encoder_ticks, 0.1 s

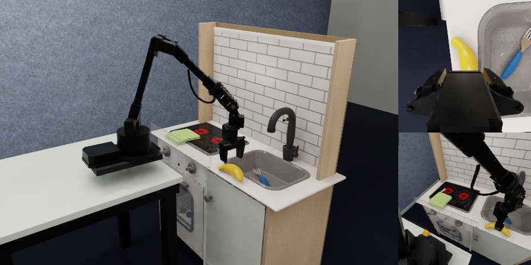R joints -36 18 26 2 47 -126, 253 -176 67, 1 -3 -100, 100 -2 1, 55. Camera -399 -985 563, 51 78 -37, 84 -54 0
1642,2255,2340,2066,2581,609,55

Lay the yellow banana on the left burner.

1638,2297,2288,2077,2614,568,56
